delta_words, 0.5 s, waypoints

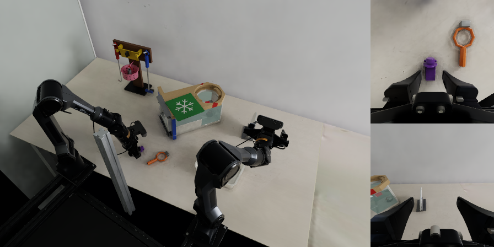R 330 790 671, 39 34 85, 91 0 -42, 99. L -221 969 688, 21 97 12, 52 -1 -86, 48. Camera 993, 0 75 66, 100 0 0

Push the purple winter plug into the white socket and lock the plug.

R right 0 tipaway 0 open 1 L left 2 down 10 away 1 tipaway 0 close 41
